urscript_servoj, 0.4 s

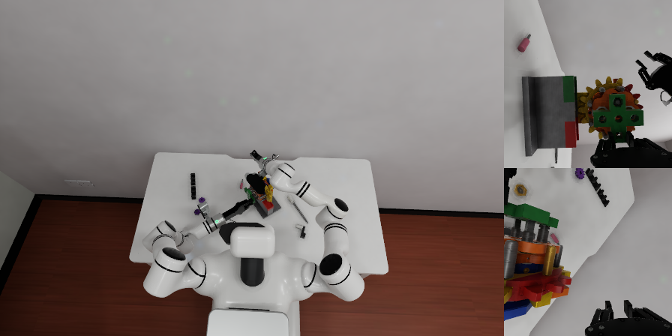R joints 63 104 68 77 32 -64 103, 543 15 262, 65 33 -69, 42 59 69, 23. L joints -37 -105 21 -40 -78 -79 85, 366 27 169, 56 -83 1, -1 1 100, 24. Camera -157 -18 1373, 50 3 -87, 4 -100 -2
servoj([1.0988, 1.8158, 1.1817, 1.3476, 0.5515, -1.1120, 1.8017]) # right
rq_move(161) # right
servoj([-0.6407, -1.8386, 0.3699, -0.6911, -1.3542, -1.3841, 1.4865]) # left
rq_move(157) # left

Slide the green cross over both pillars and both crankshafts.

rq_move(160) # right
servoj([-0.6477, -1.8476, 0.3669, -0.6820, -1.3562, -1.3781, 1.4824]) # left
rq_move(255) # left
